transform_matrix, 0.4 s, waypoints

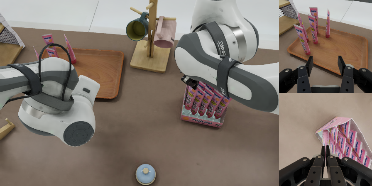R 516 -113 185, 1 -2 -100, 75 -66 2, 5. L 502 302 146, 77 37 -52, 43 -90 0, 57. Camera 2 2 851, 57 7 -82, 12 -99 -1
right matrix: 0.659 0.752 0.015 0.516 0.752 -0.659 -0.019 -0.113 -0.004 0.024 -1.000 0.185; gripper: 0.005
left matrix: 0.463 0.434 0.773 0.502 0.227 -0.901 0.370 0.302 0.857 0.005 -0.516 0.146; gripper: 0.057

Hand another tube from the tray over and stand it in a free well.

right matrix: 0.651 0.759 0.017 0.518 0.759 -0.651 -0.008 -0.111 0.005 0.018 -1.000 0.174; gripper: 0.000
left matrix: 0.431 0.528 0.732 0.517 0.267 -0.849 0.455 0.363 0.862 -0.001 -0.507 0.118; gripper: 0.058
